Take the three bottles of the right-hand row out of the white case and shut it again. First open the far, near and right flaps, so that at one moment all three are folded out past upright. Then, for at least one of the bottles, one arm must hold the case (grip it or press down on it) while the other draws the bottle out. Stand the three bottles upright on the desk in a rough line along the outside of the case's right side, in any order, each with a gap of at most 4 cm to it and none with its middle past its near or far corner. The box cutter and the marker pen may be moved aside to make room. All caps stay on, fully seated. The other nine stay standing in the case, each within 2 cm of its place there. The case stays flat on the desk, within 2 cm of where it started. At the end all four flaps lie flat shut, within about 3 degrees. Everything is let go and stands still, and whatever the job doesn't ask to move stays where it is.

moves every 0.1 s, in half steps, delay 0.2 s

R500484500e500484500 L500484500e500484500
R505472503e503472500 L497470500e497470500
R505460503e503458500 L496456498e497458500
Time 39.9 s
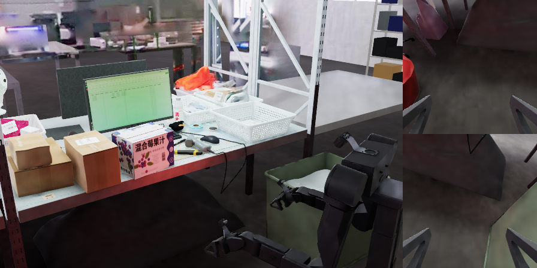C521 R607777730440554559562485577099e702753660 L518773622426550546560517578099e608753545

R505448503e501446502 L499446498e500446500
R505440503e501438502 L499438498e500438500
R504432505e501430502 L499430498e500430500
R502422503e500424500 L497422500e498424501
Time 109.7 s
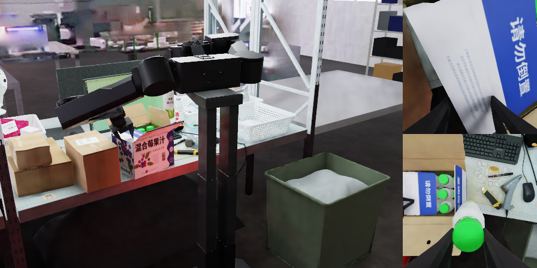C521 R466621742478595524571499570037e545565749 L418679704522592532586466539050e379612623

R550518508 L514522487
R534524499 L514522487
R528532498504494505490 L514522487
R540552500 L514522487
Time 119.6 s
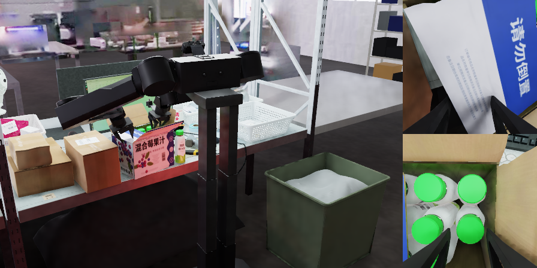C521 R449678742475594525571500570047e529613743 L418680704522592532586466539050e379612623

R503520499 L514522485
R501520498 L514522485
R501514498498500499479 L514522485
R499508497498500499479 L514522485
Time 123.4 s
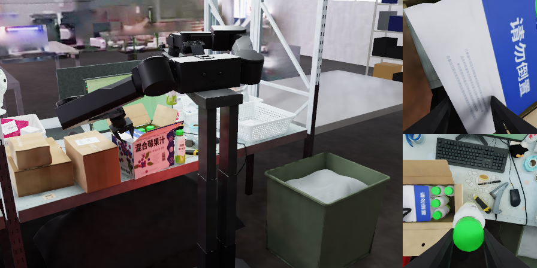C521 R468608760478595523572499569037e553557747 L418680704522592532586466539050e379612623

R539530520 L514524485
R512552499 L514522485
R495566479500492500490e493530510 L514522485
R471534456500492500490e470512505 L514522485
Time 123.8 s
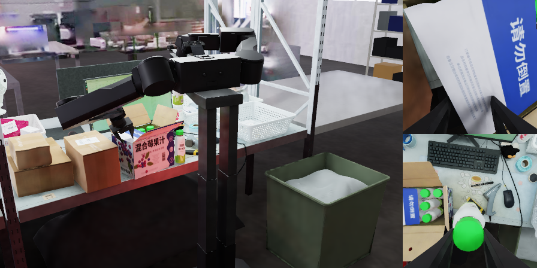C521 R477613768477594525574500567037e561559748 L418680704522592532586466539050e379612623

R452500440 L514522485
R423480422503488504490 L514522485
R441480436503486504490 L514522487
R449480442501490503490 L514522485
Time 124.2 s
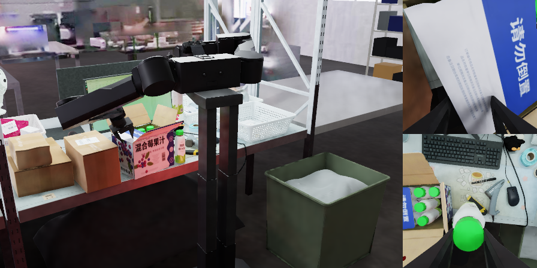C521 R473622764480595525575499566037e556564749 L418680704522592532586466539050e379612623

R452478444 L514522485
R432476427500492504490 L514522485
R442476437500488504490 L514522485
R481500484500490504490 L514522485
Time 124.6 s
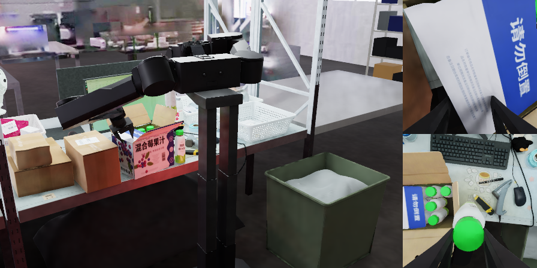C521 R465622755480595526575498567037e547564749 L418680704522592532586466539050e379612623

R518522527 L514522485
R537536546 L514522485
R532544543 L514522485
R519548532 L514524485
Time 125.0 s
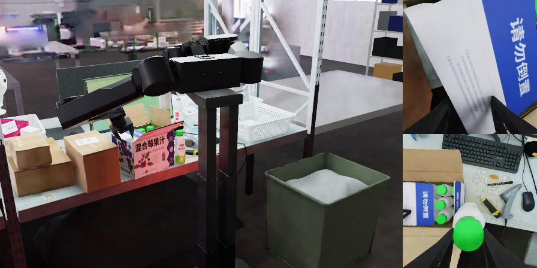C521 R461626752477594523570500571037e543567749 L418680704522592532586466539050e379612623

R510546521e514548507 L514524485
R503550511e506552505 L514522485
R499552506 L514524485495502497500
R492552498 L514524485
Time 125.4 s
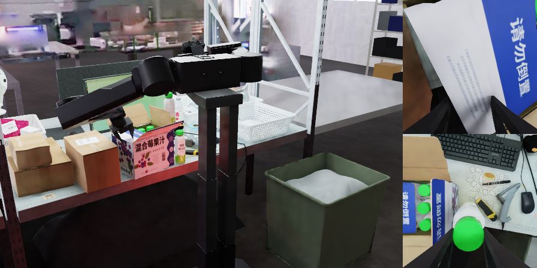C521 R466639758478595524571499571037e547576751 L418680704522592532586466539050e379612623

R490550497 L514524485495502497500
R489554499 L514522485
R488556496 L514522485
R487556491 L514522485
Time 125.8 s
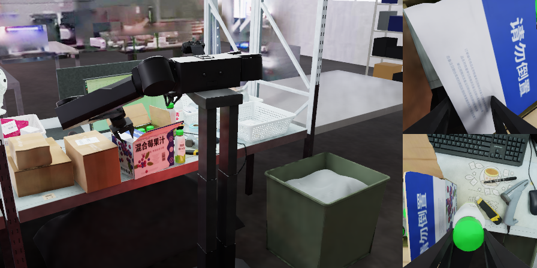C521 R467653759477595524572500570037e548587751 L418680704522592532586466539050e379612623

R482554486 L514522485
R482540486e488544494 L514522485
R487538486e493544492 L514522485
R487530486 L514522485
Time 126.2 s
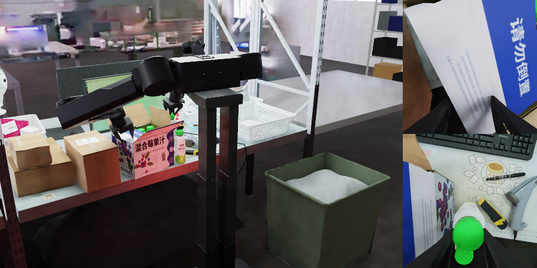C521 R467668758478595524572499570037e547597750 L418680704522592532586466539050e379612623

R483512489 L514522485
R481504493 L514522485
R478502495504498506490 L514522485
R481506493 L514522485
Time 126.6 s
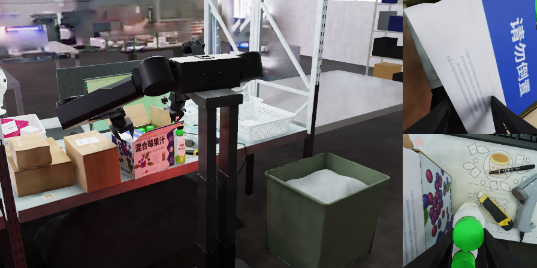C521 R469678756479595523572499569037e547605749 L418680704522592532586466539050e379612623

R481498493 L514522485
R480494494 L514522485495502497500
R478490500502496505490 L514522485
R479492498 L514522485
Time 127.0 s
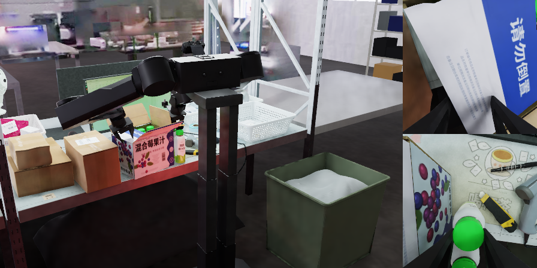C521 R469682755479595523572499569037e547608748 L418680704522592532586466539050e379612623

R479494496 L514522485
R481498497 L514522485
R483504494 L514522485
R486504493 L514522485
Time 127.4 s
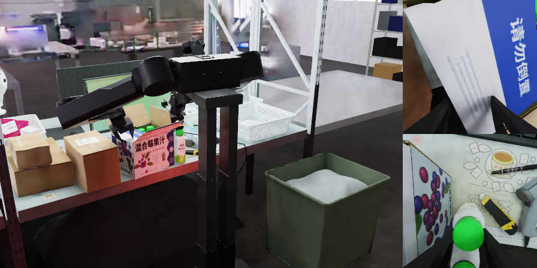C521 R468682756478595524572500569037e547608748 L418680704522592532586466539050e379612623

R487500491 L514522485495502497500
R488500489 L514522485
R488500489 L514522485
R488500489 L514522485
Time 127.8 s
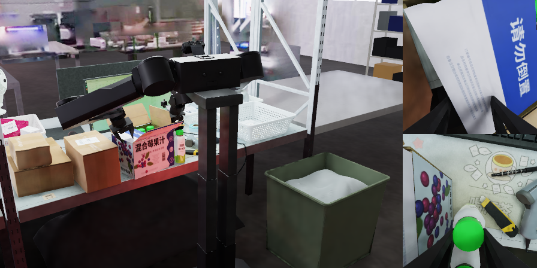C521 R467682756477594524572500569037e546608748 L418680704522592532586466539050e379612623

R488500489 L514522485495502497500
R488500489 L514522485495502497500
R488500489 L514522485
R488500489 L514522485
R488500489500498500525 L514522485
R488500489500498500525 L514522485
R486498488499496502518 L514522485
R489492495 L514522485
R496490500 L514524485
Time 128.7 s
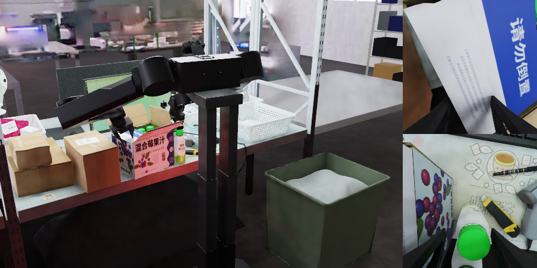C521 R467684755477594524572500570060e546609747 L418680704522592532586466539050e379612623

R496492500 L514524485
R496492500 L514522485495502497500
R499448502 L514522485495502497500
R503404504 L514522485495502497500
R500370509 L514522485
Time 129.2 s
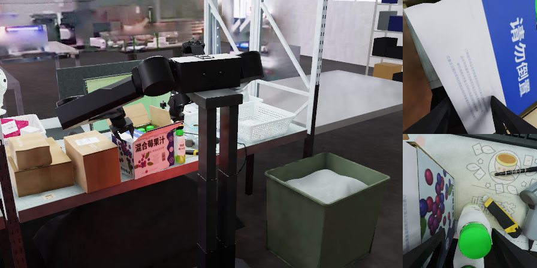C521 R467683755477595523572500570060e545608748 L418680704522592532586466539050e379612623

R510370512 L514522485
R513382509 L514522485
R507382504e523438507 L514522485
R468400493e481454502 L514522485
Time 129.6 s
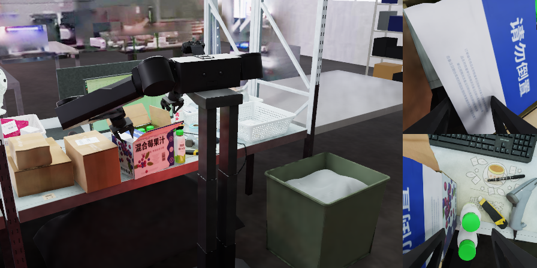C521 R466661756477594524571499570060e546595750 L418680704522592532586466539050e379612623

R434424484 L514522485495502497500
R416462471 L514522485
R412484471 L514522485495502497500
R429498484 L514522485
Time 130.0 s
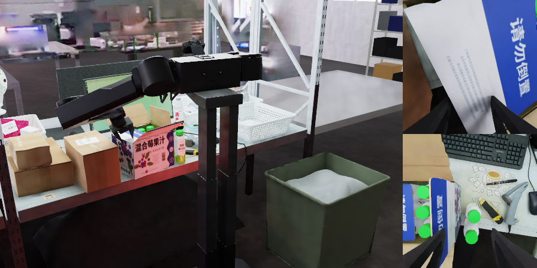C521 R460645754476594525571499571060e543586750 L418680704522592532586466539050e379612623

R461500498 L514522485
R459500493 L514522485
R447502489 L514522485
R427504481 L514522485
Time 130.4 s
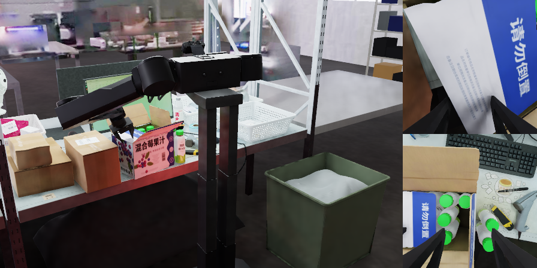C521 R447644750476594525570499571060e528586747 L418680704522592532586466539050e379612623

R448502483 L514522485
R473528495e472530488 L514522485
R483556507498506499500e481550488 L514522485
R482574500496506498500 L514522485
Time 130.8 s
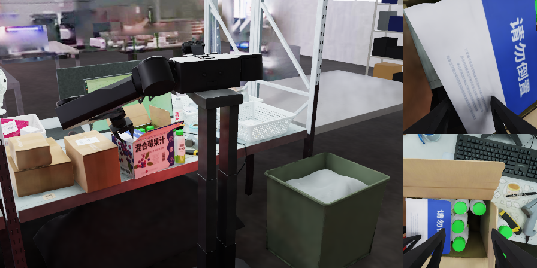C521 R435644746475593525569499572060e518587744 L418680704522592532586466539050e379612623

R492572498 L514522485
R511566514 L514522485495502497500
R527566530 L514522485
R540564536497506496500 L514524485495502497500
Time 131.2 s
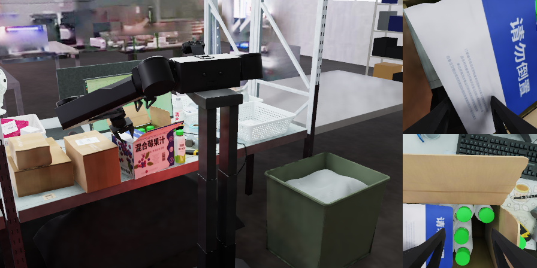C521 R431655745474593524570501572060e516596742 L418680704522592532586466539050e379612623

R544554545499506497500 L514524485495502497500
R541544543499506497500 L514524485495502497500
R535538536500506496500 L514522485495502497500
R526526524499506497500 L514522485495502497500
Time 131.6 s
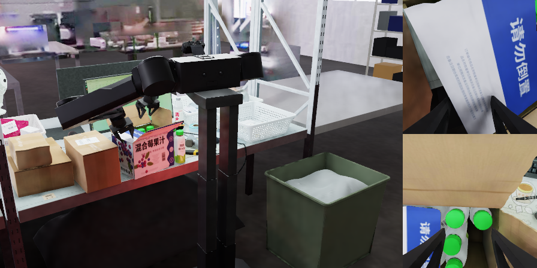C521 R435665749474594523569501572060e519602742 L418680704522592532586466539050e379612623

R520526517e515520501 L514522485495502497500
R519526516 L514522485495502497500
R518530514 L514522485495502497500
R517522515 L514522485
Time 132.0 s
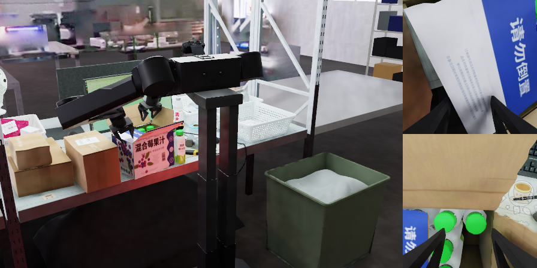C521 R437669751475594524570500572060e521605742 L418680704522592532586466539050e379612623

R514518516 L514522485495502497500
R516522513 L514524485495502497500
R514522512 L514524485495502497500
R513516514 L514522485495502497500
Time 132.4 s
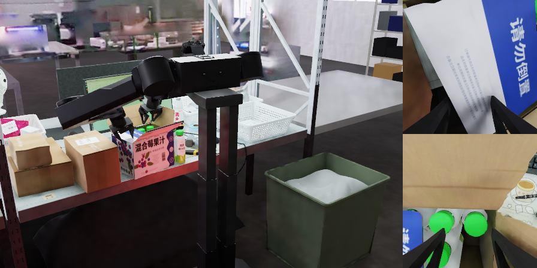C521 R438673751475594524570501571060e521608742 L418680704522592532586466539050e379612623

R512510515 L514522485495502497500
R511504514 L514522485
R512504513 L514522485495502497500
R512504513 L514522485495502497500
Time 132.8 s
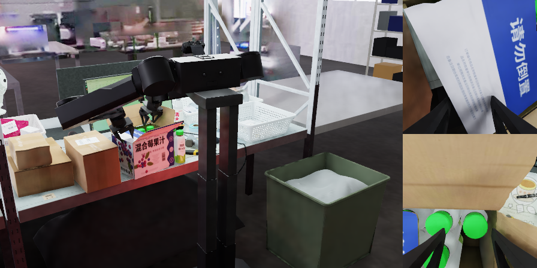C521 R438675751475594523570501571060e521609741 L418680704522592532586466539050e379612623

R512504513 L514522485495502497500
R509504509 L514524485495502497500
R504502505 L514524485495502497500
L514524485495502497500
L514522485495502497500
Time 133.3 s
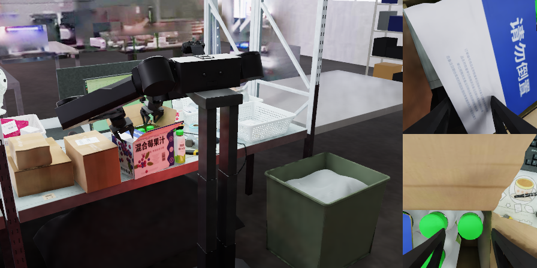C521 R440675753476594524571500570060e522609742 L418680704522592532586466539050e379612623

L514522485495502497500
R500506500502500501487 L514522485495502497500
R503514499502500501487 L514522485495502497500
R504520497501500498493 L514522485495502497500
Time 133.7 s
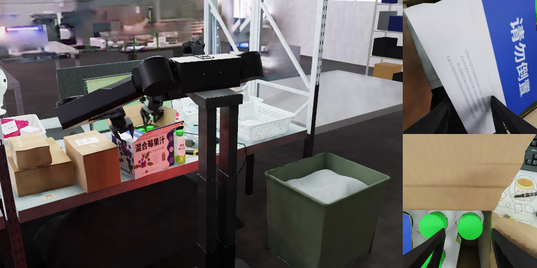C521 R439675753476594524571500570058e522609742 L418680704522592532586466539050e379612623

R503518499 L514522485495502497500
R500516500 L514522485
R498516495 L514522485495502497500
R497516492 L514522485495502497500
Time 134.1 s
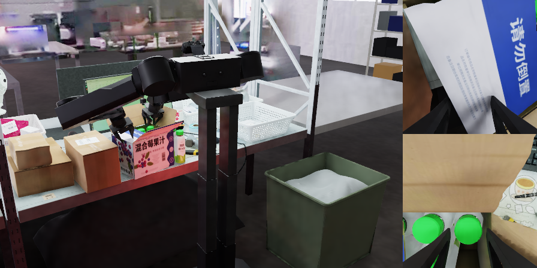C521 R440678753476594525572500570047e522611741 L418680704522592532586466539050e379612623

R496516494 L514524485495502497500
R496518494 L514522485
R498518495 L514522485495502497500
R500516496499500497479 L514522485495502497500
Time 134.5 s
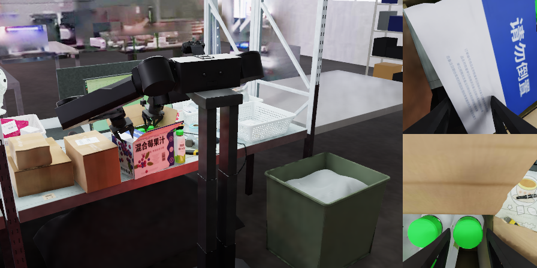C521 R440680753475594525571500570047e522612741 L418680704522592532586466539050e379612623

R500510496499500497479 L514522485495502497500
R498504495498498499489 L514522485495502497500
R498504495498498499489 L514522485495502497500
R496504494500500500489 L514522485495502497500
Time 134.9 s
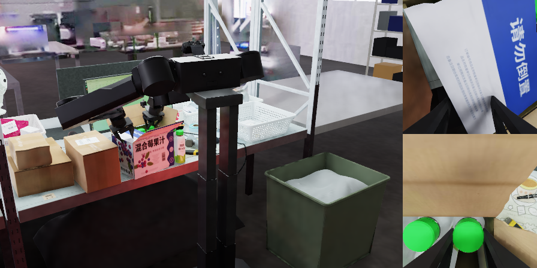C521 R440682754475594525571500570037e522613740 L418680704522592532586466539050e379612623

R498504495 L514522485495502497500
R499504493 L514522485495502497500
R499504493 L514524485495502497500
R498504495 L514522485495502497500
R500504496 L514522485495502497500
R500504496 L514522485495502497500
R500504496 L514522485495502497500
R500504496 L514524485495502497500
R500482496 L514524485495502497500
R499462497 L514524485495502497500
R496426498 L514524485495502497500
R489394499501494503490 L514522485495502497500
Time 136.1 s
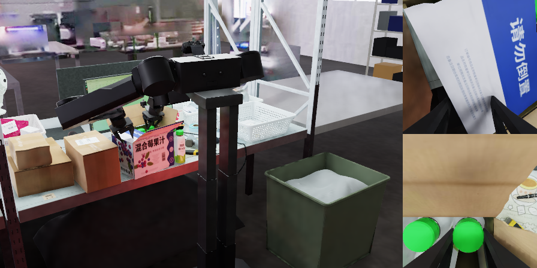C521 R440682753476594525572500569037e522612741 L418680704522592532586466539050e379612623

R483358507504494506490 L514522485495502497500
R486346513507498508490 L514522485495502497500
R488346505504496509490e514420521 L513522484495502497500
R490350502503496508490e516422517 L512520486495502497500
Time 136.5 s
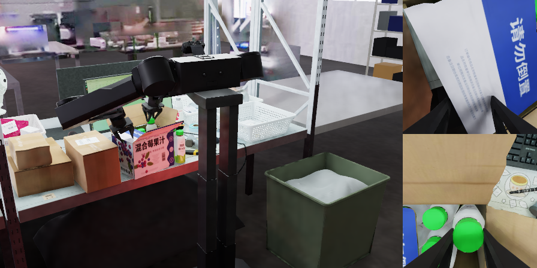C521 R441667753480595524572498569037e522603743 L418680704522592532586466539050e379612623

R490348506506496510490 L513520484495502497500
R492344507507496508490 L512520486
R492342503504496509490 L513520484495502497500
R496348500503498508490 L513520484495502497500
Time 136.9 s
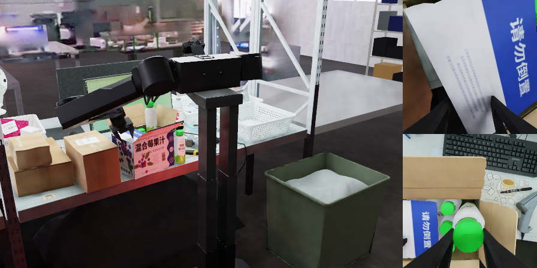C521 R440645753480595524572498570037e523590745 L418680704522592532586466539050e379612623

R502352505505498507490 L514522485
R508352511505498507490e525382490 L513522484
R535374536504498506490e557394498 L514522485
R565392567511498505490 L514522485495502497500
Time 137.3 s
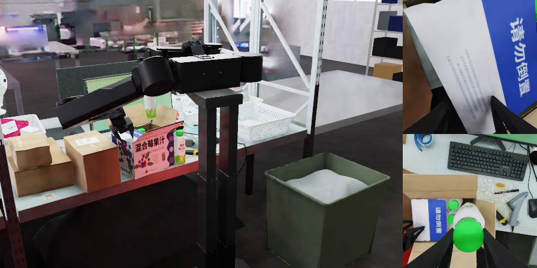C521 R440621753479595522572499570037e525573745 L418680704522592532586466539050e379612623

R579440574504504505490 L514522485495502497500
R574470558 L514522485495502497500
R557476538e564464501 L514522485495502497500
R534478517e541458494 L514522485495502497500
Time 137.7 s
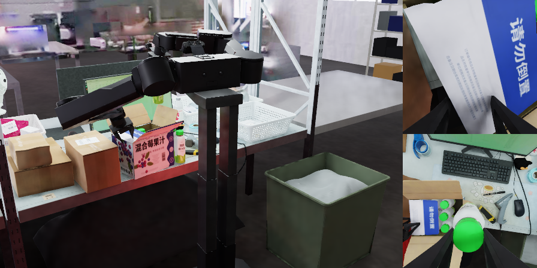C521 R452608765478594525573499569037e536561746 L418680704522592532586466539050e379612623

R541476530508498502490 L514522485495502497500
R546484537504498505490 L514522485495502497500
R560496544 L514522485495502497500
R542524528 L514522485495502497500
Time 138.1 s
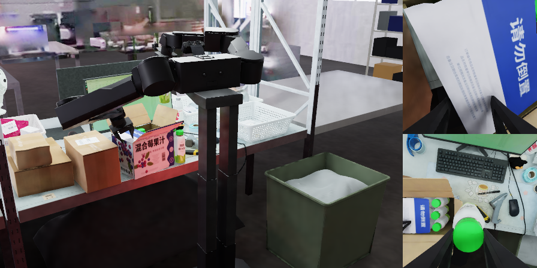C521 R459609771478595524571499570037e544559747 L418680704522592532586466539050e379612623

R514546507e515516505 L514522485495502497500
R497560487e502522505 L514522485495502497500
R476532459500494500490 L514522485495502497500
R450500443503494504490 L514522485495502497500
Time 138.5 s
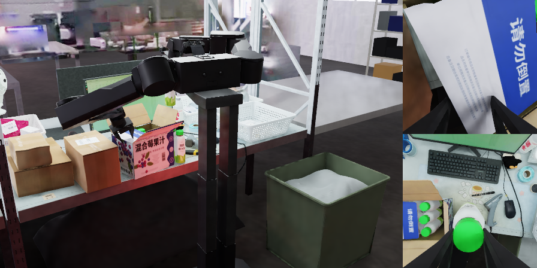C521 R466617778478594525573499568037e550563749 L418680704522592532586466539050e379612623

R426476429504490505490 L514522485495502497500
R442474441503488504490 L514522485495502497500
R449470445502490505490 L514522485495502497500
R452468449502496505490 L514522485495502497500
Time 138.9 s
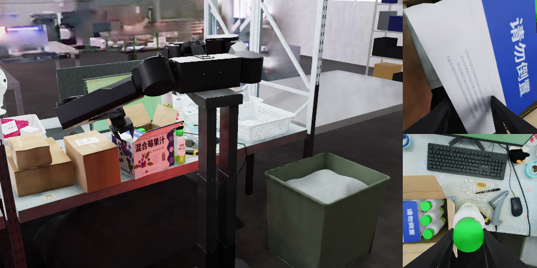C521 R459623770479595525573498568037e543566749 L418680704522592532586466539050e379612623

R436468436502494505490 L514522485495502497500
R441468439502490505490 L514522485495502497500
R475486487502490505490 L514520485495502497500
R506506537502496505490 L513522484495502497500
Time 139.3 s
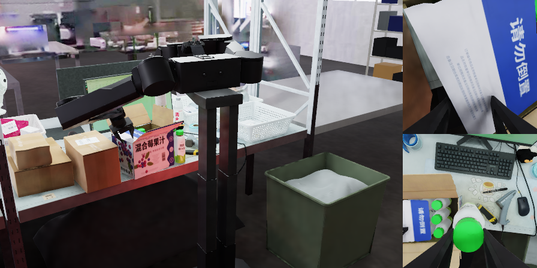C521 R451623762480595525573498568037e536566747 L418680704522592532586466539050e379612623

R525522565 L514522485495502497500
R527540566501508503490 L513522484495502497500
R520544553504506502490 L514522485495502497500
R513544540 L514522485495502497500
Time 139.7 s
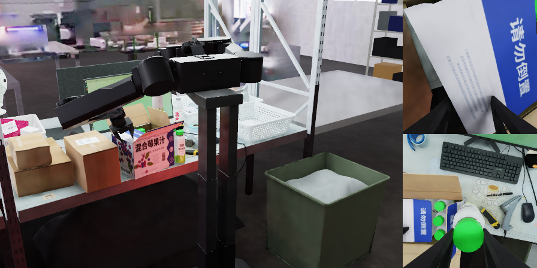C521 R450628765477595523570500571037e534569748 L418680704522592532586466539050e379612623

R505544525 L514522485495502497500
R504546518 L514522485495502497500
R501554507e504550505 L514522485495502497500
R498554504e502552501 L514524485495502497500
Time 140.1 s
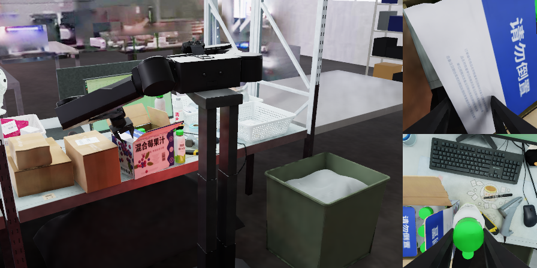C521 R452642770478595524571499570037e535578749 L418680704522592532586466539050e379612623

R492552498 L514524485495502497500
R489548499 L514524485495502497500
R486542502504498506490 L514524485495502497500
R484548496 L514522485495502497500
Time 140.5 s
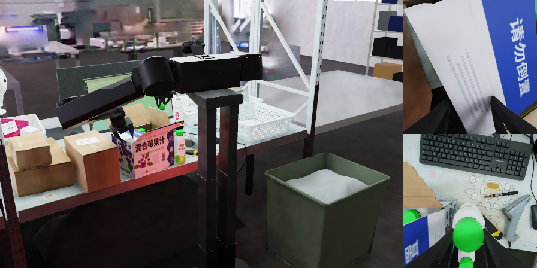C521 R454658771479595523572499570037e535590749 L418680704522592532586466539050e379612623

R489542495 L514522485495502497500
R492536494 L513522484495502497500
R489526495 L514522485495502497500
R488512496 L514522485495502497500
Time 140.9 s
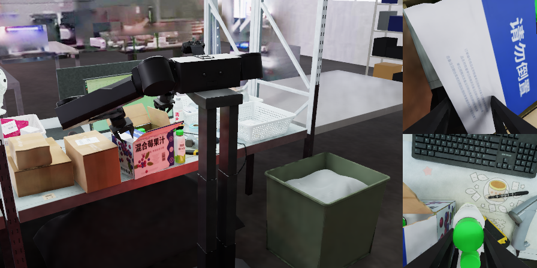C521 R454671770478595523572500570037e534598748 L418680704522592532586466539050e379612623

R489510495e498520495 L514522485495502497500
R487504498e498518495 L514522485495502497500
R487502495 L514522485495502497500
R483492498 L514522485495502497500
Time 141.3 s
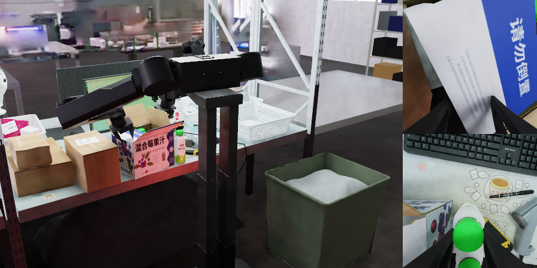C521 R455679769478595524571499570037e534603747 L418680704522592532586466539050e379612623

R479484502504498505490 L514522485495502497500
R480486503504498505490 L514522485495502497500
R481492502 L514522485495502497500
R486492502 L514522485495502497500
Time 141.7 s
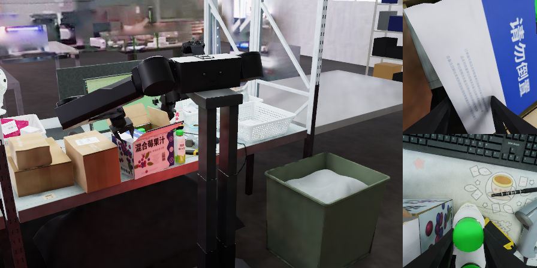C521 R455682768478595524572499570037e534606746 L418680704522592532586466539050e379612623

R486496502 L514524485495502497500
R489502499 L514524485495502497500
R490502497 L514524485495502497500
R493502496 L514524485495502497500
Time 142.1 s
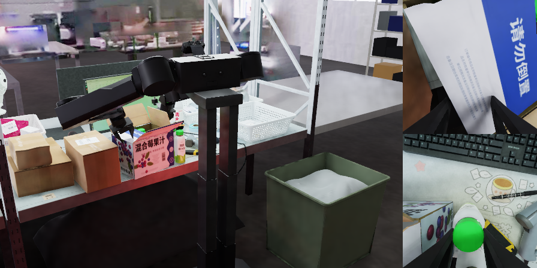C521 R454682769477594525572499570037e533606746 L418680704522592532586466539050e379612623

R491500495 L514522485495502497500
R491498495 L514522485495502497500
R492498494 L513522484495502497500
R494498495 L514522485495502497500
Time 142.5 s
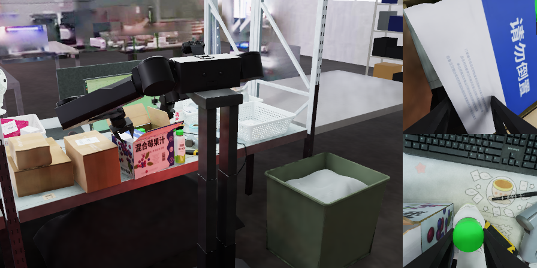C521 R453682769477594525572499570037e533607746 L418680704522592532586466539050e379612623

R492498494 L514522485495502497500
R494500495 L514522485495502497500
R494498495499498502519 L505476478495502497500
R494498495499498502519 L498432472495502497500
R494450495499498502514 L506398471495518504530
R492396498 L503380481500532513530
R489376465504494506465 L522404478497546519518
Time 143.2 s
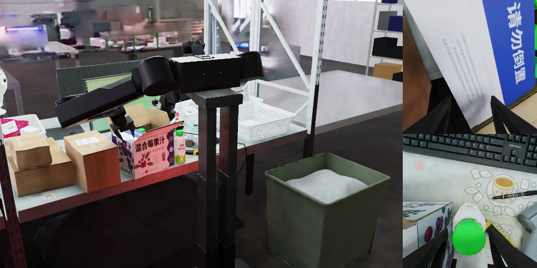C521 R455684768478595524572499569054e534606746 L420674700524593526586467538056e378609622

R498390434503496508465 L537434463490552520500
R499436392497492505479e513492505 L542444461488552519500e495456522
R489460371496490504500e491508495 L543440468490552520500e499454529
R462490375497490505500 L553450466493554519500
